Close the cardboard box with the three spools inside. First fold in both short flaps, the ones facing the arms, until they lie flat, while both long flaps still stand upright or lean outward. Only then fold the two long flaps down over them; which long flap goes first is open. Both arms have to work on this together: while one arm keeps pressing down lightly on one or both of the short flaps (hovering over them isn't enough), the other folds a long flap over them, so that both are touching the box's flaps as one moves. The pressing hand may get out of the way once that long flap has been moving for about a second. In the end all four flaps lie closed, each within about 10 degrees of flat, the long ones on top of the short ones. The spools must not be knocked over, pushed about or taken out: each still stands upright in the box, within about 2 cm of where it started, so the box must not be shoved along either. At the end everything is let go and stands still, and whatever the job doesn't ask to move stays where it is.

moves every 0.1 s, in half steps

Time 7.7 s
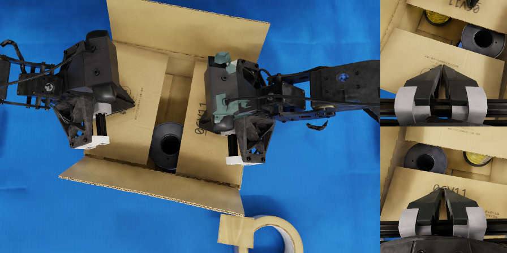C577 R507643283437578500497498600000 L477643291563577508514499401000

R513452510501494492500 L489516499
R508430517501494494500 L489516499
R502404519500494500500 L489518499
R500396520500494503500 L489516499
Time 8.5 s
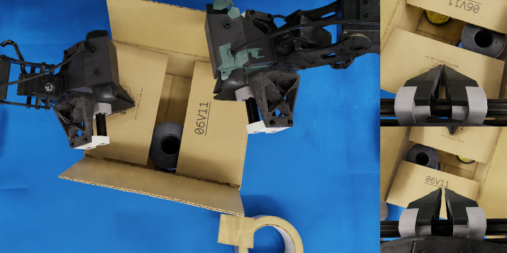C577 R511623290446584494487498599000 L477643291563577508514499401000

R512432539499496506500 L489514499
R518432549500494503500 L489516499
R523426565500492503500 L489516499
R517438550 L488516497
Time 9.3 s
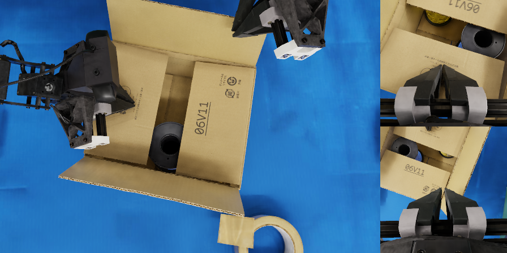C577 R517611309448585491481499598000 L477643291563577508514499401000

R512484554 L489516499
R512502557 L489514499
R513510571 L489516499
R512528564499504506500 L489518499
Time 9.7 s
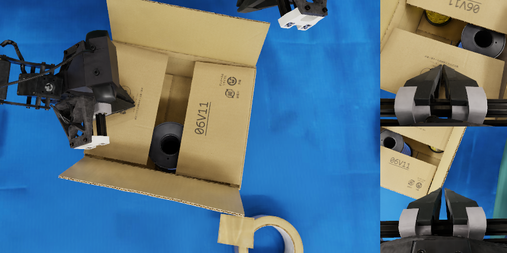C577 R519613318448585491480498598000 L477643291563577508514499401000

R508540542499504506500 L489514499
R507546525 L489514499
R507534512 L490514497
R505526503 L489516499
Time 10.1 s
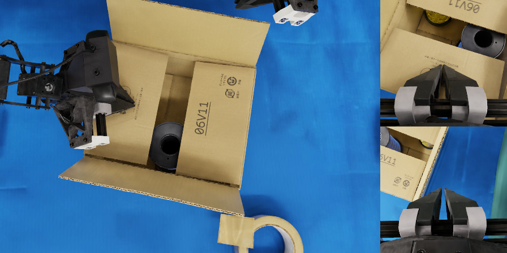C577 R519622324447584492481498598000 L477643291563577508514499401000

R504524499 L489516499
R502520493 L489516499
R502516493 L489514499
R501512492 L489516499
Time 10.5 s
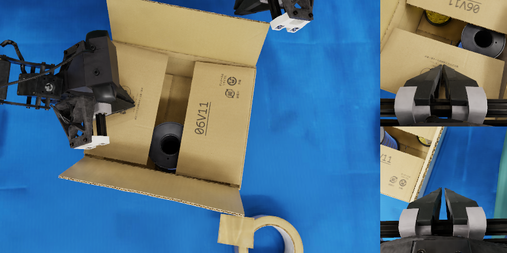C577 R520626324447584492482498598000 L477643291563577508514499401000

R500508490 L488518497
R500508487 L489514499
R499508486 L489514499
R500508487 L489514499
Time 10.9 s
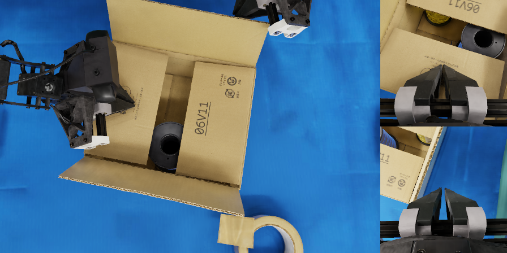C577 R520629324447584492483498598000 L477643291563577508514499401000

R499502488 L489514499
R500498490 L489516499
R501496492 L489516499
R501494492 L488516497
R501494492 L489514499
R501492492 L489514499
R501494492 L489516499
R499494493 L489514499
R499490493 L489516499
R499490493 L489516499
R501492494 L489514499
R501492494 L489516499
R499494493 L489514499
R501494492 L489514499
R501494492 L489514499
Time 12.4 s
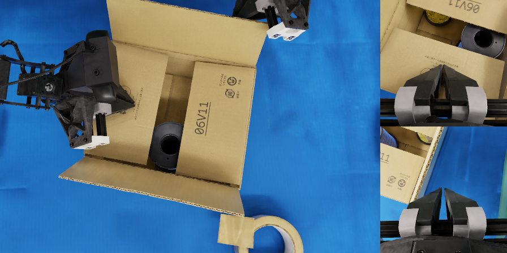C577 R520630323447584492482499598000 L477643291563577508514499401000

R501490494 L489516499
R499490493 L489516499
R501490494 L489514499
R501490494 L489516499
R499490493 L489516499
R499490493 L489514499
R501490494 L489518499
R501492494 L489514499
R500492497 L489516499
R500490497 L489516499
R500490497 L489516499
R497490480 L489512499
R492486461 L489512499
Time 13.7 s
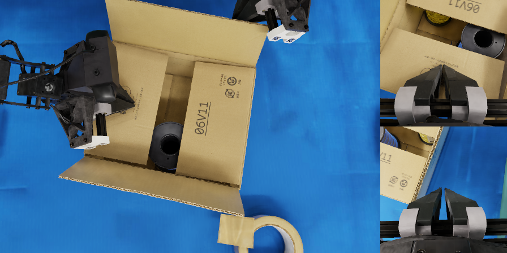C577 R519630321447584492482499598000 L477643291563577508514499401000

R492484458 L489512499
R495484468 L489512499
R497484480 L489512499
R498486484 L489512499
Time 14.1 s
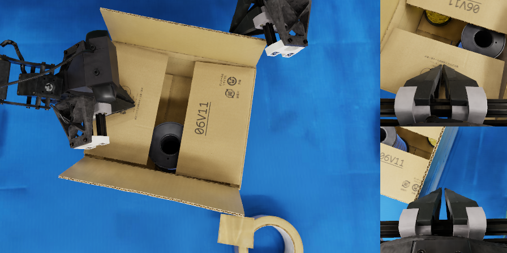C577 R518629316447584491481498598000 L477643291563577508514499401000

R496484482 L489512499
R497486480 L489512499
R497488480 L489512499
R497490480 L489512499
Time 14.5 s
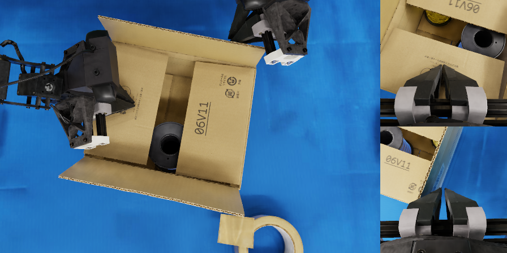C577 R517628312447584491481498598000 L477643291563577508514499401000

R497488480 L489512499
R497490480 L490512497
R497492480 L489512499
R496492482 L489512499
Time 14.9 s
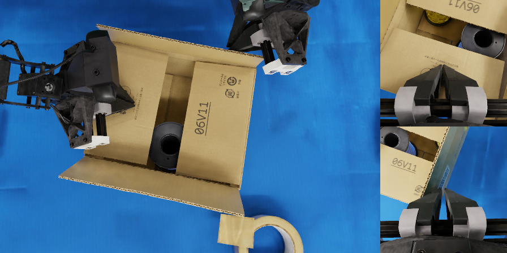C577 R517628309447584491481498598000 L477643291563577508514499401000

R496492482 L490512500
R498494481 L489512499
R497494480 L489512499
R497494480 L490510500
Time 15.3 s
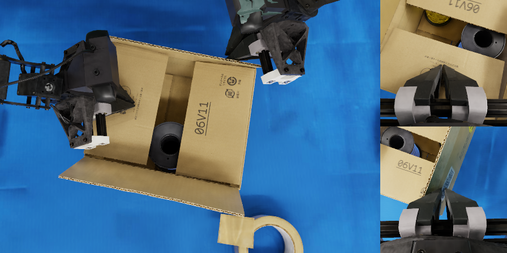C577 R516628305447584491481498598000 L477643291563577508514499401000

R497498480 L474486503
R495498481 L458462505
R495498481 L451446508
R494504477 L467422503500496500500
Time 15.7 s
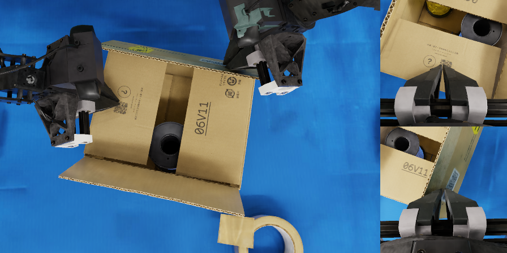C577 R515629302447584491481498598000 L472640291559580507513500401000

R495510471 L476414499498494501500
R494512467 L485402491499494498500
R495506478 L494424492
R497512480 L506428475500496497500
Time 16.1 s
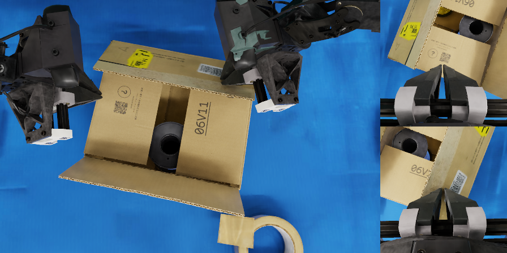C577 R514631297446584491481498598000 L467628290556582509517499401000

R495522481 L516426462500492500500
R495528474 L522418447501494502500
R495522481 L516440462
R497524487 L515450458502496499500
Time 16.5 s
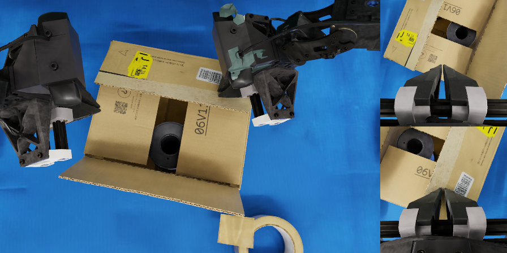C577 R513634293446583491481498598000 L469619283553584511521500402000

R497526490 L518454445500494500500
R497530487 L520450426500496500500
R497524490 L515460445
R498518494 L505464445
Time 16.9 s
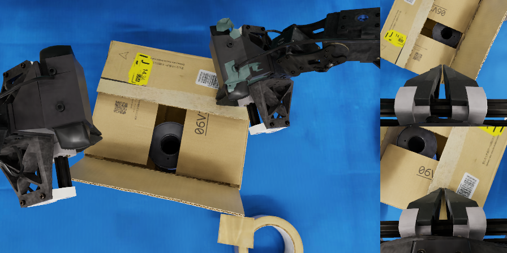C577 R513638291446584492481497598000 L471615272550586512524500403000

R498518497 L497468438
R499520496 L493466424
R500516497 L495470442
R500514497 L494486447
